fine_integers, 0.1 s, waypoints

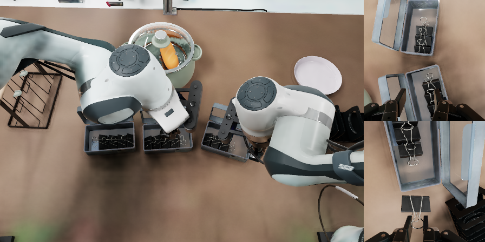R 282 -272 129, 9 -34 -94, 89 -38 23, 20. L 342 -21 156, 12 -27 -95, -97 19 -18, 48. Camera -8 2 863, 45 -4 -89, -2 -100 4
28240,-27174,12911,23573,15001,-1488,2004,34214,-2069,15580,18983,-23598,4479,4756

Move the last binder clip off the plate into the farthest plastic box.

29333,-24827,12701,21863,17184,-1769,3,34698,4130,17117,19775,-23248,3628,4777
